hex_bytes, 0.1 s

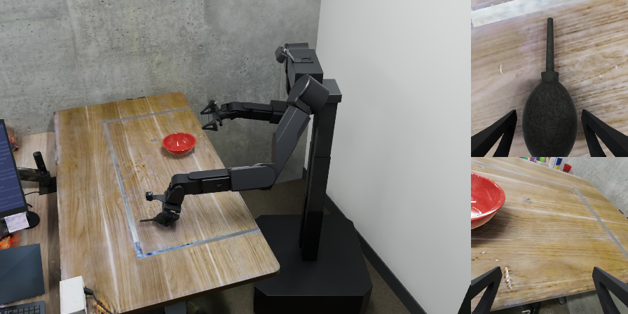R -164 1163 2031, -93 36 0, -12 -31 94, 99. L -270 1206 1343, -35 94 -4, -11 0 99, 72. Base. Camera 1234, 0 56 83, 100 0 0

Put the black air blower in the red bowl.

80080080080080080001C7FB80A8117F67FB816542800800800
